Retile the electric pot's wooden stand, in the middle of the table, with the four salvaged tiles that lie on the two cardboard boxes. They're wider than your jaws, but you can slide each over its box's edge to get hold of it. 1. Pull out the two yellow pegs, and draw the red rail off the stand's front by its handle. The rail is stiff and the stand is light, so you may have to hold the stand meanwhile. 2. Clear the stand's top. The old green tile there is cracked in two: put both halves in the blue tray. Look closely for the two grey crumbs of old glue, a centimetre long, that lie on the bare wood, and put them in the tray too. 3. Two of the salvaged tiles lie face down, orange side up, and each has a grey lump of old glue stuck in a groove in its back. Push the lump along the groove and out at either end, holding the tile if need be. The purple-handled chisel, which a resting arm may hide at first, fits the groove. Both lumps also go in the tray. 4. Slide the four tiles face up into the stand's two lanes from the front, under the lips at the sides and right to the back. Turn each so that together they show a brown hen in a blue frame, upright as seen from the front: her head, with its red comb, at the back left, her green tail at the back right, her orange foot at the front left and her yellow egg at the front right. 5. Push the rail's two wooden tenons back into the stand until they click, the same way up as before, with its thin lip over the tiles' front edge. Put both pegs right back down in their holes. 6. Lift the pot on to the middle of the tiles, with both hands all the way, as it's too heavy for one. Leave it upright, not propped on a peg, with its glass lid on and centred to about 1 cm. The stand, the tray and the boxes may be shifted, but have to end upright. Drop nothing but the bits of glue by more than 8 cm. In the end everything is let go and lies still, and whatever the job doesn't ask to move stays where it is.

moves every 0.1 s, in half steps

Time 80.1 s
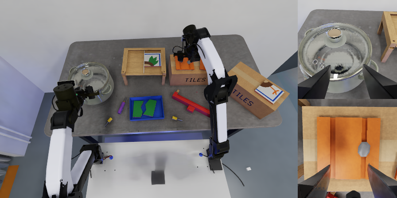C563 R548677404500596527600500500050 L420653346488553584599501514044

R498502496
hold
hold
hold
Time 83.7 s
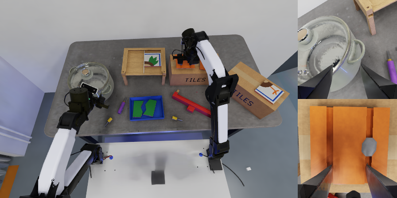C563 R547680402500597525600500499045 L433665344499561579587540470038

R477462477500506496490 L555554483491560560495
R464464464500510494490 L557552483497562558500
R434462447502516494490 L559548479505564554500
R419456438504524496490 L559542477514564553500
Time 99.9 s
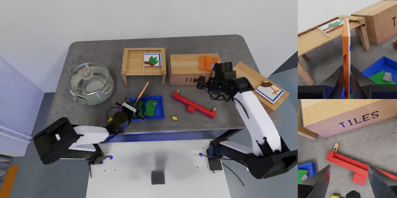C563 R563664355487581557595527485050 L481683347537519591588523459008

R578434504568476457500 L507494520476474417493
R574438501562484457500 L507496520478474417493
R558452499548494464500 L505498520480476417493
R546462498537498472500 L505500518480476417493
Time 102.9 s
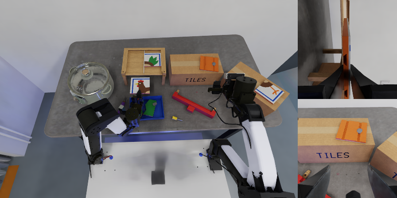C563 R579654354502554584600500498050 L481684361512504599499400504008

L450488506503502484493
L461490516503502484493
L473492527503502486493
L491494532503504488493
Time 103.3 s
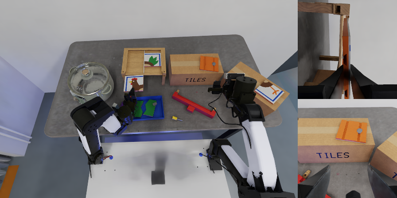C563 R579654354502554584600500498050 L473683364512503599492400504008

L500496534502504490493
L505500528502504492493
L503504522500502492493
L501502518500502492493
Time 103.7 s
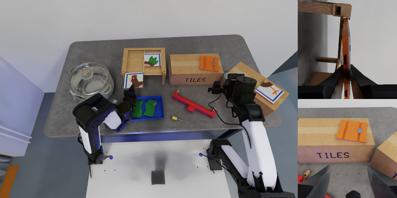C563 R579654354502554584600500498050 L473683369512502599489401503008

L499504516
L497506516500502498493
L495506518500500502493
L495506520500500508493
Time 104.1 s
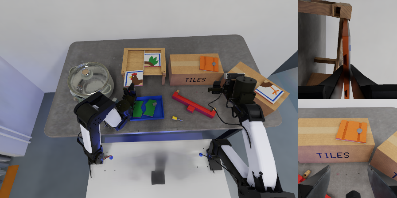C563 R579654354502554584600500498050 L472683372513500599487401502008

L495508522499500512493
L495510524499500516493
L497510524501498518493
L501510528501498514493
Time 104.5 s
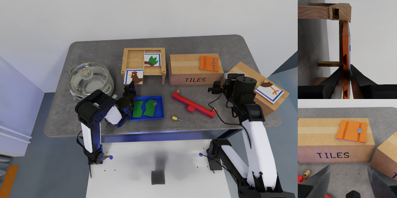C563 R579654354502554584600500498050 L472684376514501599496400502008

L503506532502498508493
L502504536
L502502534
L503502528
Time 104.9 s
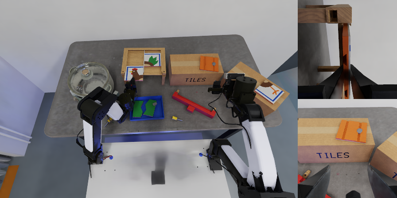C563 R579654354502554584600500498050 L472685383513501599500400501008

L503502516
L503502514
L503502514
L501502516
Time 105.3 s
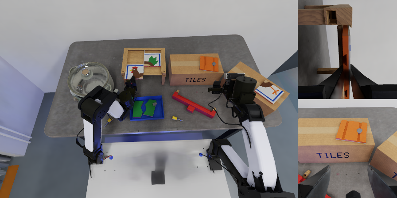C563 R579654354502554584600500498050 L472685386512501599500400501008

L503502516
L503502518
L503502514
L502502508
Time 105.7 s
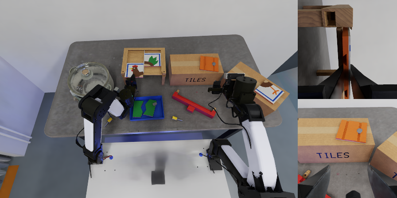C563 R579654354502554584600500498050 L472685389512501599500400501008

L504502504
hold
hold
hold
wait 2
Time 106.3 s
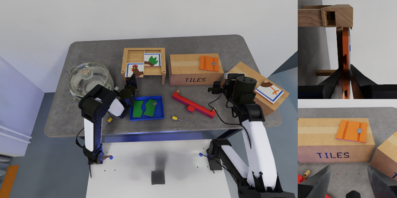C563 R579654354502554584600500498050 L473685389512501599500400501008

hold
L502502500500502500515
L502502498502502500515
L502500498502500500511
hold
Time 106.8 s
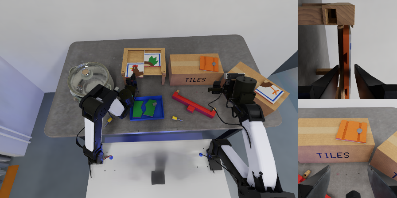C563 R579654354502554584600500498050 L473685389514501599500400501022

hold
hold
hold
L499500482
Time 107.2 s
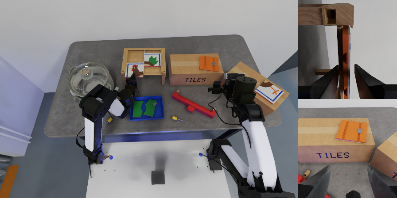C563 R579654354502554584600500498050 L473685389513501599500400501022

L500502466
L500502466494492500500
L497502474492486500500
L495512484486478499500
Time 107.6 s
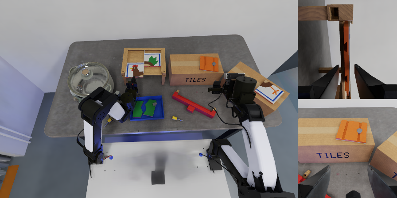C563 R579654354502554584600500498050 L473685383510503600500400503022

L492520490480472499500
L494516494482474499500
L492514496484478499500
L494510498490488500500
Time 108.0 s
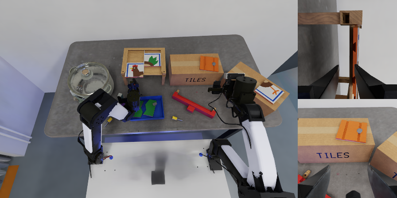C563 R579654354502554584600500498050 L473688382494513599499401513022

L496506498496494500500
L497502516
L499498532
L498502540
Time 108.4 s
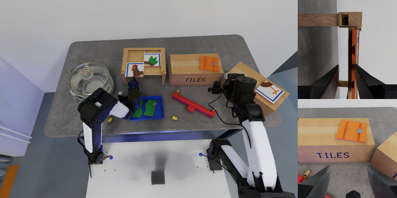C563 R579654354502554584600500498050 L472688385491513599498401513022

L498504540
L498506542
L500504544
L500506544
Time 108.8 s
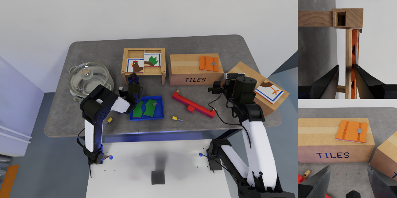C563 R579654354502554584600500498050 L472688393491513599498401513022

L500506540
L498506534
L501506522
L499506520
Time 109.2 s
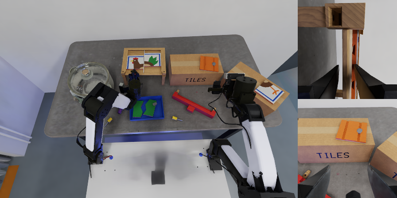C563 R579654354502554584600500498050 L472688399491514599498401513022

L499504518
L499504518
L499504518
L499506518
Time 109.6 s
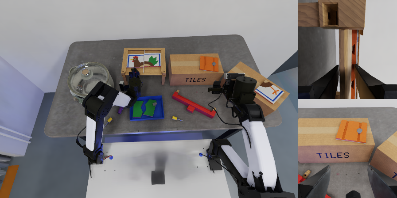C563 R579654354502554584600500498050 L472688402492514599498401514022

L499506518
L499506512
L500506506
L500506504
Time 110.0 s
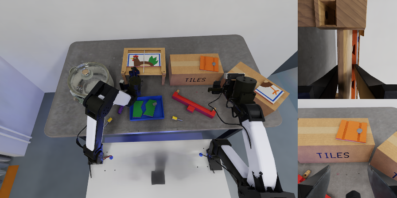C563 R579654354502554584600500498050 L473688404492514599498401514022

L498506504
L498504502
hold
hold
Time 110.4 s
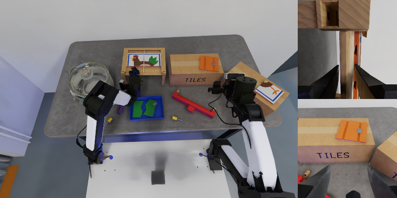C563 R579654354502554584600500498050 L472688404492515599499401515022

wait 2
R503520514478502503500 L498498490
R505540528456506504500 L499498478502500498500
R506556552436508507500 L500496466
R509556570428510507500 L502496462
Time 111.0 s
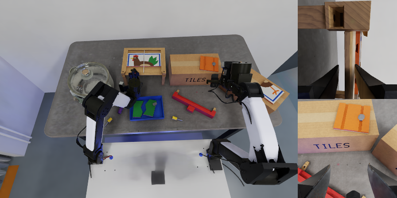C563 R580660363502576565600502495050 L472689400492514599499401514022

R512554589430510505500 L500496462
R512556591434512505500 L500496464
R512556593446512503500 L498498464
R512554593454512502500 L498496462
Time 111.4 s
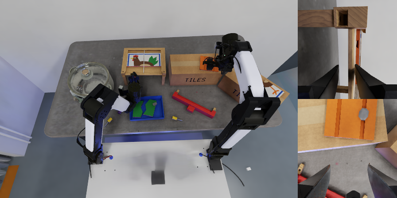C563 R581669385503594533599502487050 L472689394493514599499401514022

R510548583468510501500 L498496460
R511546567476510501500 L498496458
R510536552484508501500 L498504450498498504500
R508532542488506499500 L499510442494500510500
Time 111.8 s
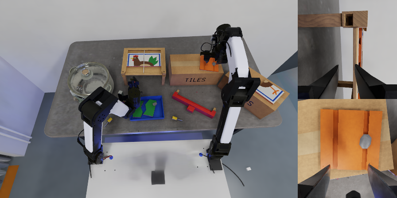C563 R583675400503597522598501482050 L472690385493516598501401516022

R503522518492502500500 L487504441487504529500
R502514498494502500500 L475494445480506545500
R500508492 L456478458473512565500
R500508494 L443468469469516575500
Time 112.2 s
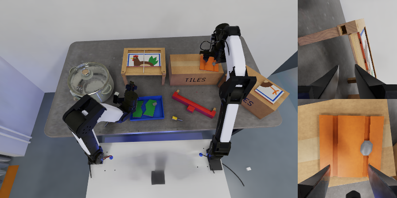C563 R583676402503598521598501481050 L467686376492526596531409527022

R502508494 L433464471464522580500
R502508494 L432470465462528580500
R500506494 L426464457462534578500
R500504496 L422456450465538574500
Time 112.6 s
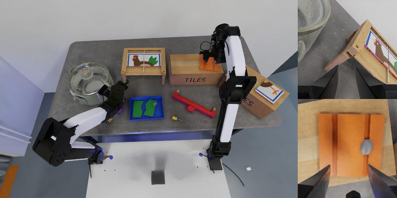C563 R583677401503598520598501481050 L452678370492542590574442534022

R500504498 L417446440471540567500
R502502498 L413444432473542561500
L413438428479536555500
L417436426486532549500
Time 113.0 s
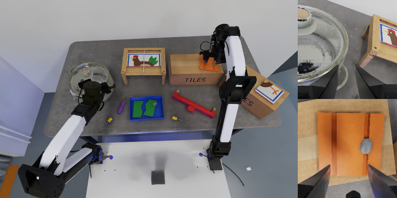C563 R583677401503598520598500481050 L436667360494552585594473523022

L427440433490522542500
L437446439492516536500
L452454456497510526500
L462460466499506520500
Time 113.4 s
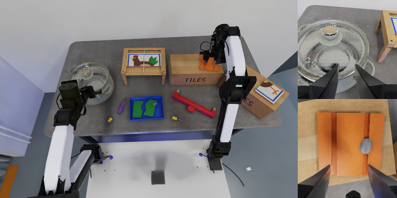C563 R583677401503598520598500481050 L422657349490554583599496515022

L483474483502502510500
L496486492
L502490498
L502490500
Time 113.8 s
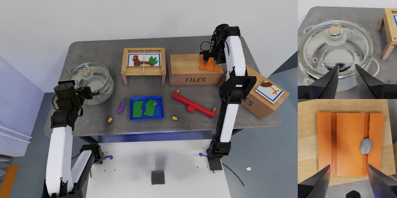C563 R583677401503598519598500481050 L420655347488555583599501514022

L502490500
L502488500
L500490500
L500492500
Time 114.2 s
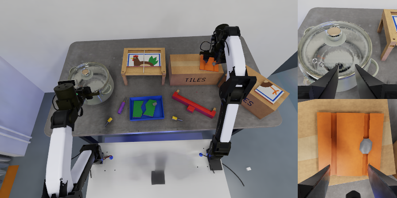C563 R583677401503598519598500481050 L420654346489554583599501513022

L500496500
L500496502
L498498502
L498500500
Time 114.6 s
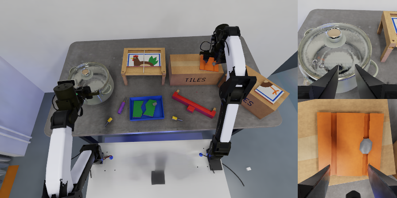C563 R583677401503598519598500481050 L420653347488553584599500513022

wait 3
R500514500
R500524498
R502520502
R502504506
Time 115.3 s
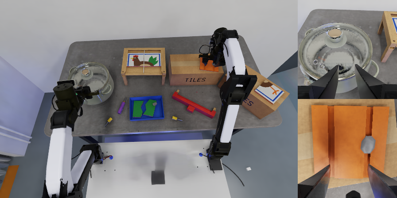C563 R583682400503598517598500481050 L420653347488553584599500514022

R502502506
R500504504
R500508504
R500502504
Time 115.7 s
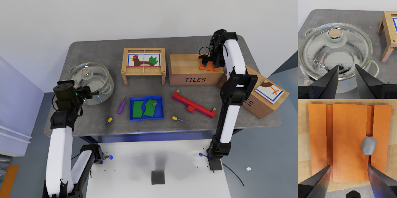C563 R584684400503598518598500481050 L420653347488553584599500514022

R500502504
R500504504
R500502504
R500502504
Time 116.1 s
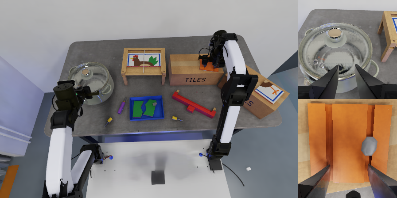C563 R584685400504598519598500481050 L420653347488553584599500514022

R500502504
R500502504500500500460
R500502504500500500460
R498502504500500500460
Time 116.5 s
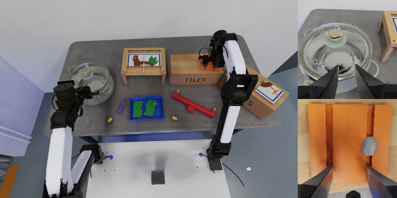C563 R584685400504598519598500481044 L420653347488553584599500514022

R498502502500500500460
R500502502500500500460
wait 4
R500494498 L532512505501508474500
R500486496498500500490 L563526513504516446500
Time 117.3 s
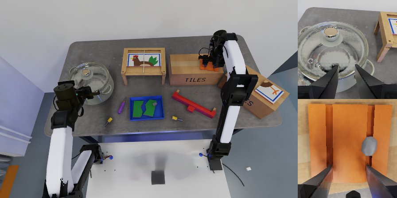C563 R584685400504598519598500481044 L422654347492554584599496512022

R498476494 L586546512501520426504
R498470492498502500490 L592556508498520420500
R494464494 L594558498492520418506
R488462495500504500490 L592556492488522417500
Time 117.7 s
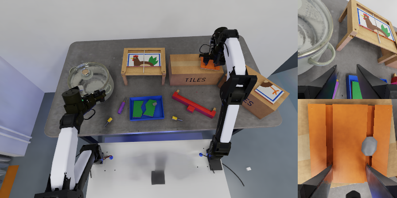C563 R583680400504598518598500480044 L440668347533550580583444501028

R468466491500508502490 L591554482484524419500
R451472486498510502490 L589554474480526423500
R423472480498514502490 L584554468473526433500
R405468480500520502490 L578550464473526441500
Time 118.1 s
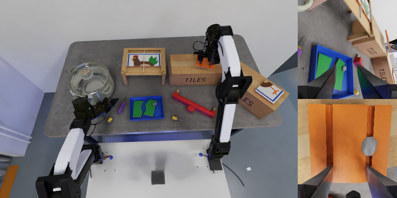C563 R575676399504599517597500475044 L454679342563541567552415503029

R383472471502530502490 L560540469476522457500
R374478464504538502490 L547532472477518469500
R368482454504536502490 L527512485489510483500
R370482450506532502490 L510502494496504494500
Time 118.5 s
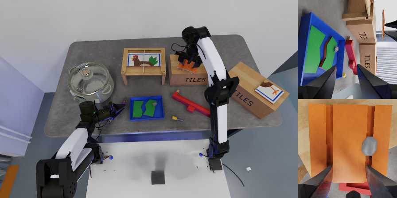C563 R546674392506598516591502458044 L463686337577534553533406512029

R377486442508540504490 L502496500
R383490437508550504490
R389496429506556508490
R393500425506558510490
